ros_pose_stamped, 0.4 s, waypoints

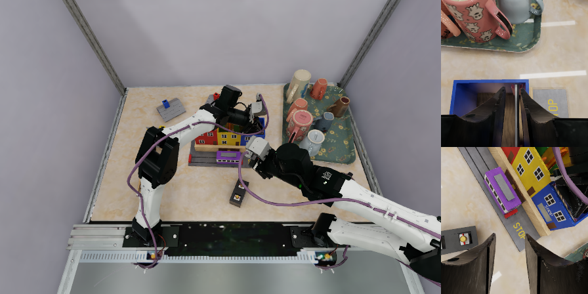R 217 -71 201, 62 63 -48, 78 -56 28, 32. L 377 -110 144, -4 -92 -40, -100 5 -2, 16. Camera -110 21 863, 50 3 -87, 0 -100 -3
right_pose: {position: {x: 0.2171, y: -0.0711, z: 0.2011}, orientation: {x: -0.729, y: -0.454, z: -0.499, w: 0.118}}
right_gripper: {position: 0.0325}
left_pose: {position: {x: 0.3772, y: -0.1105, z: 0.1438}, orientation: {x: 0.573, y: -0.610, z: 0.382, w: 0.392}}
left_gripper: {position: 0.0160}

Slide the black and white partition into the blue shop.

right_pose: {position: {x: 0.2266, y: -0.0954, z: 0.2142}, orientation: {x: -0.757, y: -0.409, z: -0.495, w: 0.120}}
right_gripper: {position: 0.0333}
left_pose: {position: {x: 0.3675, y: -0.0978, z: 0.1926}, orientation: {x: 0.552, y: -0.620, z: 0.409, w: 0.379}}
left_gripper: {position: 0.0218}
